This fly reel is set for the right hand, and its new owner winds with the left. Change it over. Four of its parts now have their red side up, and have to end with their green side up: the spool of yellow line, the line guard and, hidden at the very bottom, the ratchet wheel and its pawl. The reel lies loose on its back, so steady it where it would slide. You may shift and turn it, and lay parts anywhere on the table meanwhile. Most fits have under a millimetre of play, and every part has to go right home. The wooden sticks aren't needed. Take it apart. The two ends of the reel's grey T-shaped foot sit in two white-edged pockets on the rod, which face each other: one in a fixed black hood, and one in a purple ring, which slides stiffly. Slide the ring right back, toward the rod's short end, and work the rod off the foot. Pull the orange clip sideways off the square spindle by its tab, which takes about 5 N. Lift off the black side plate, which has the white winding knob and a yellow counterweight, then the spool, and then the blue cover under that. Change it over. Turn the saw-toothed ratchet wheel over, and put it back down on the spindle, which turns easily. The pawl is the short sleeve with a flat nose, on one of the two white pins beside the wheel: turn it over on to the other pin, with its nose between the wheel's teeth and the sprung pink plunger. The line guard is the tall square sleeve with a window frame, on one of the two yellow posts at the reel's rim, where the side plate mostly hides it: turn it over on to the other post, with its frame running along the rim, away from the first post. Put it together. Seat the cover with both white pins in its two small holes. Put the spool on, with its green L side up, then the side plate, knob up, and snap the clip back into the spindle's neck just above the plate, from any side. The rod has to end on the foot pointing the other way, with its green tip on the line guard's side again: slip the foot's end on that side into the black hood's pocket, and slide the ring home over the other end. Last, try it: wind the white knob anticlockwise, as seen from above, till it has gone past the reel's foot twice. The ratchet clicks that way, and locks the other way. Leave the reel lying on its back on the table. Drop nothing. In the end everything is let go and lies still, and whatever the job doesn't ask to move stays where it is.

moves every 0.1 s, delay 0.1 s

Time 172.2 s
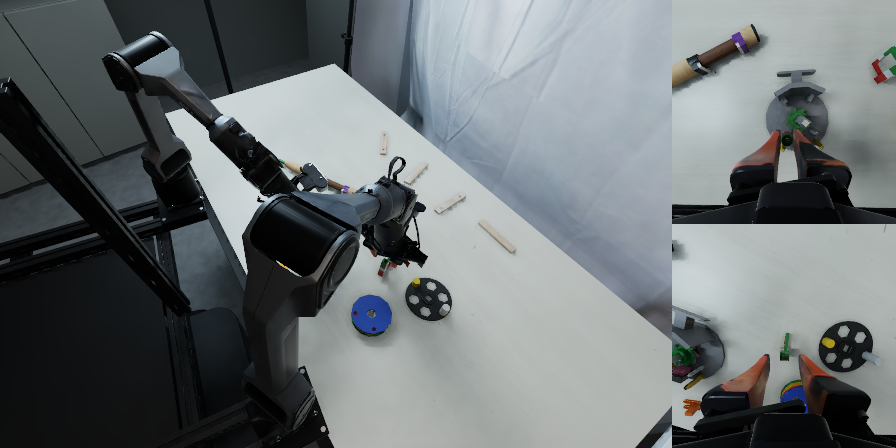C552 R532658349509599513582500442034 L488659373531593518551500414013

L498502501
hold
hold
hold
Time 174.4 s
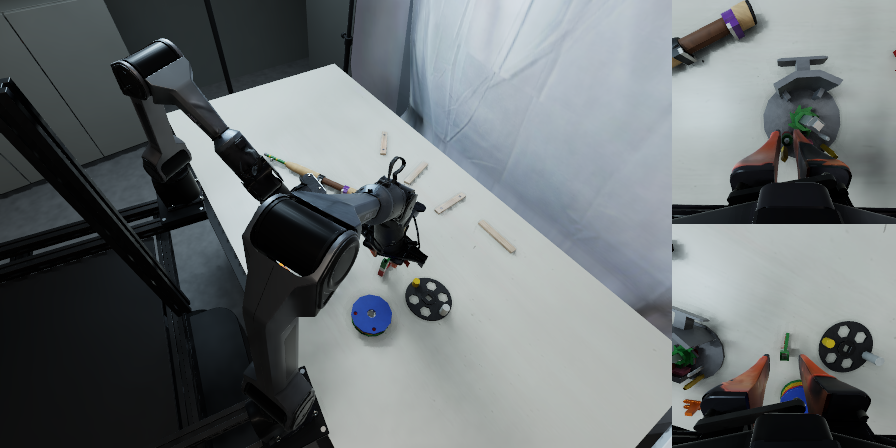C552 R532658349509599513582500442034 L487667373531593518552499414013

R499506501
R498512501
R497519500 L500500500500500500514
R497524500 L500500500500500500505
R497520500 L500488501
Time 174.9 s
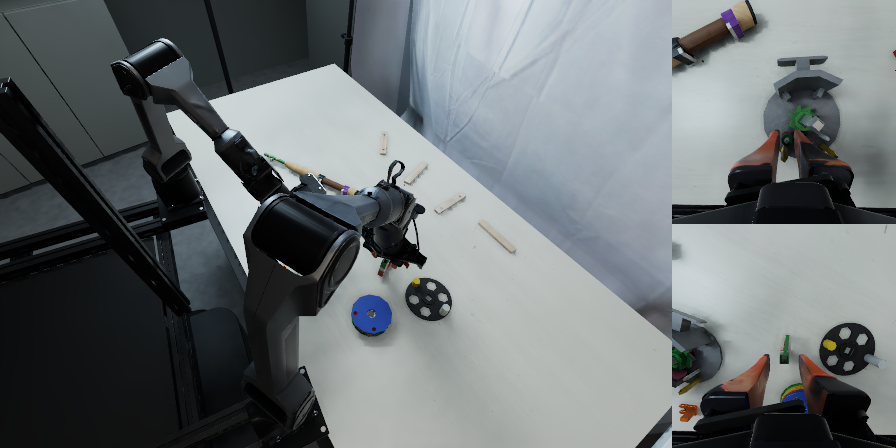C552 R532660349510598515582500442034 L487667373531593518552499414018

R497513501 L500475501
R497507501 L501470514500501501500
R497506501 L503470527
R496506501 L503475536500501502500
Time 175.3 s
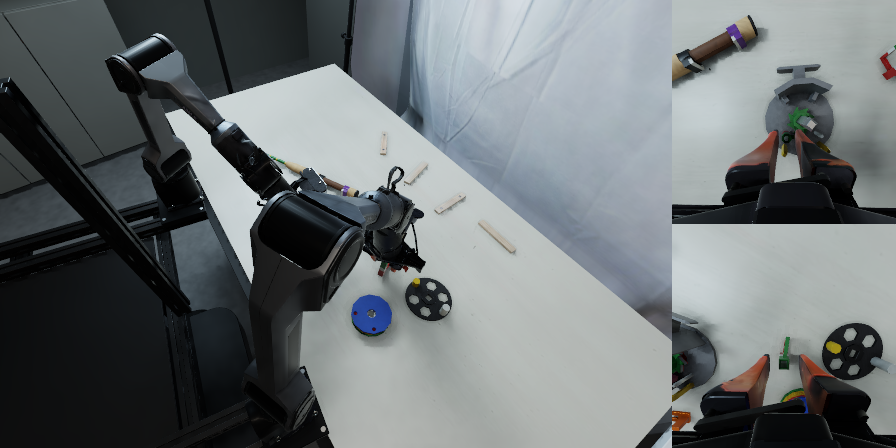C552 R532663349510598515582500442034 L488661375532593517550499413018

R496506501 L501477539500502502500
R498504501 L497478540500503502500
R499502500 L495479539500503502500
L493479538500503502500
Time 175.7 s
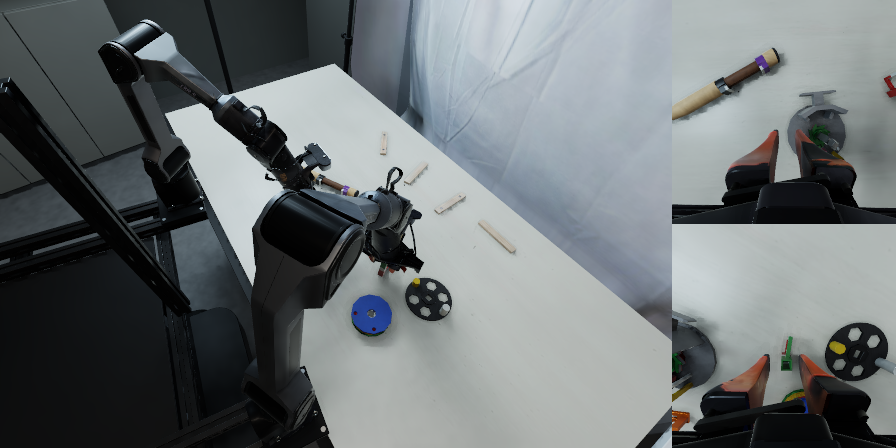C552 R532664349509599513582500443034 L489654387531594516548499412018

L492479539500503501500
L491480537500503501500
L489479537500504500500
L487479536500504500500
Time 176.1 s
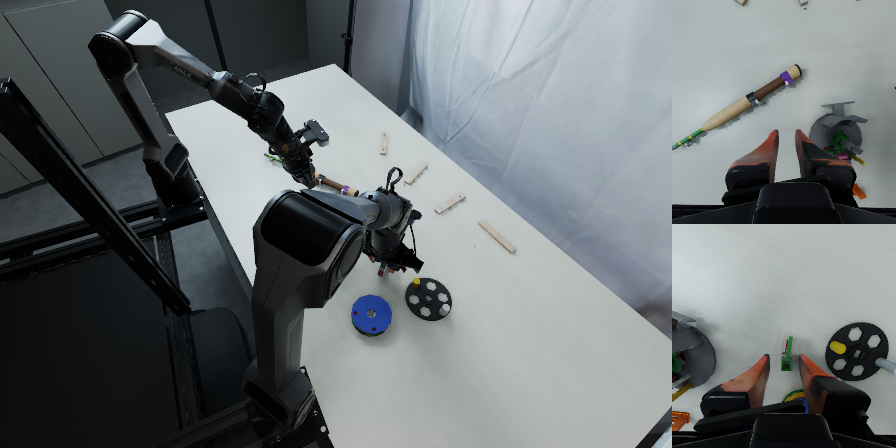C552 R532664349509599513582500443034 L487648400531594516545500411018

L486479534500505499500
L484479534500505498500
L483479533501505498500
L483480530501505498500
